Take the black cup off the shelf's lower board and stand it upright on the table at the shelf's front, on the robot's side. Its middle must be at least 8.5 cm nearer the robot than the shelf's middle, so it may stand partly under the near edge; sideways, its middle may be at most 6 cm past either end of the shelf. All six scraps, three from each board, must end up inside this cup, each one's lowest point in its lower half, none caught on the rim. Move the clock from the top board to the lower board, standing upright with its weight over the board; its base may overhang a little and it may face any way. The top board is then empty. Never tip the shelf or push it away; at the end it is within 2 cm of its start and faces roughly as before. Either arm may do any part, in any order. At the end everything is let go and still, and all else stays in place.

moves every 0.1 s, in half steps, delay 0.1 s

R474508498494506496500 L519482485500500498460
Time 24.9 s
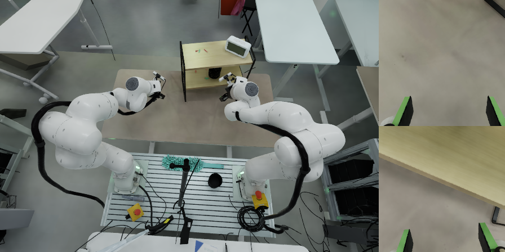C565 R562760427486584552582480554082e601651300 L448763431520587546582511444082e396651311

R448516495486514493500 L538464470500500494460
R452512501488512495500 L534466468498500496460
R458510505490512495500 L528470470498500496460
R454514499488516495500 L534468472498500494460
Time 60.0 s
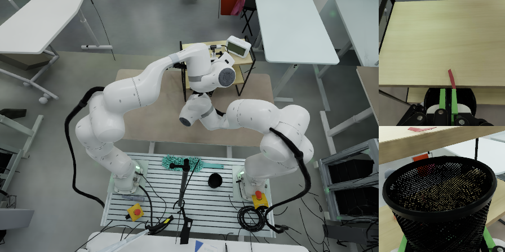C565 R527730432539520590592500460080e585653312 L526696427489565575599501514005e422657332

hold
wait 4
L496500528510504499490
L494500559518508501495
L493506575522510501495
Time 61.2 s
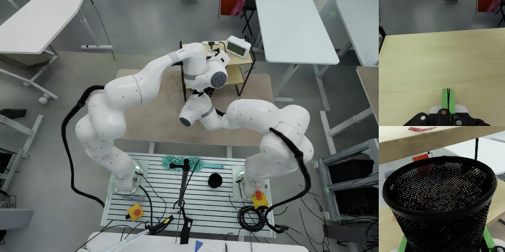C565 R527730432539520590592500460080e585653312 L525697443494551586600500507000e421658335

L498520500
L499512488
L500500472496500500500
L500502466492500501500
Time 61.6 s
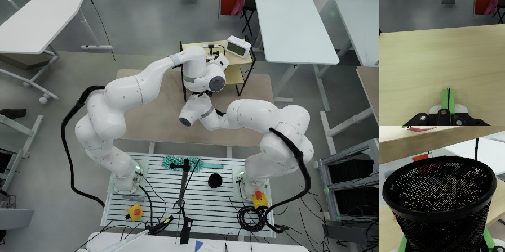C565 R527730432539520590592500460080e585653312 L526700441495550586600500505000e420657334

L502502462488500499500
L501502460486500499500
L501500460488500501500
L502500466492500501500
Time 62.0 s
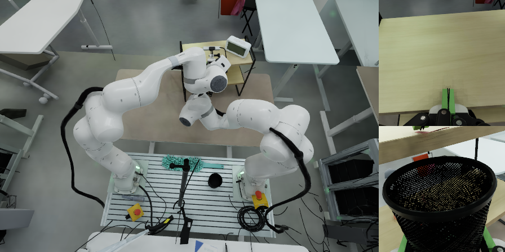C565 R527730432539520590592500460080e585653312 L526700434496557582600500505000e420656332

L500502474494500500500
L496486474492500501500
L496470470490500499500
L497476480494500498500
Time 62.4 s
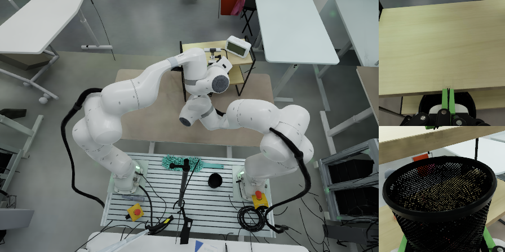C565 R527730432539520590592500460080e585653312 L527698428496561579600500505000e419656330

L498496494
L498510502
hold
hold
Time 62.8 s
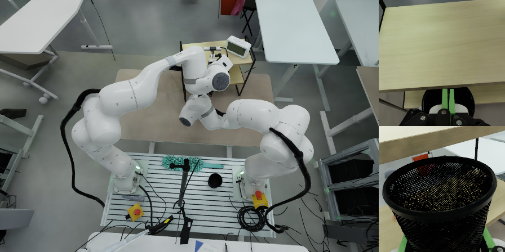C565 R527730432539520590592500460080e585653312 L527696427496562578600500506000e419655329

hold
hold
hold
hold
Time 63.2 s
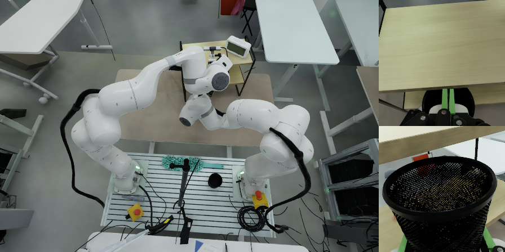C565 R527730432539520590592500460080e585653311 L527696427496562578600500506000e418655328

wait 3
R506500472500498500490 L503502484490500501500
R510502441 L504502470482500501500
R510502439 L502496474486500501500
R507524455500498500490 L504498472486500499500
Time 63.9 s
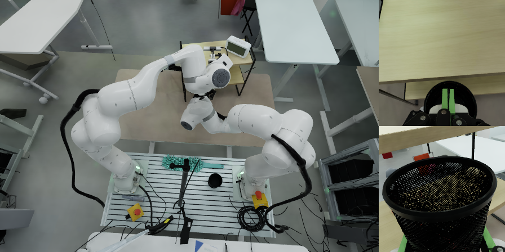C565 R528730425538519590592500461080e586652306 L527696423496568573600500505000e418655328

R508552471 L506504464480498499500
R512566463498496500490 L505498458478498499500
R502532474 L506496476488500501500
R502534494 L505504484490500501500
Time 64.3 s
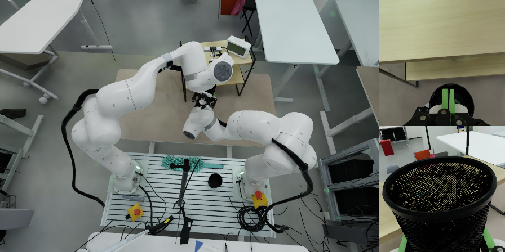C565 R530741416536521591593500464080e585652305 L528696416497577564600500505000e419655328

R501552508498498500490 L505506480488500501500
R500580506 L504500474486500499500
R502550506 L503498482490500499500
R498542504500498502490 L499500492
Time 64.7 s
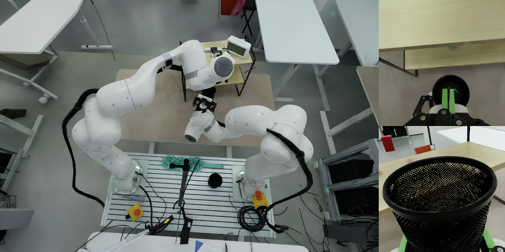C565 R531753417535522591593499464080e584654315 L528697412497582557600499505000e419656328

R498554502
R502576504498496500490
R500554506
R498544506
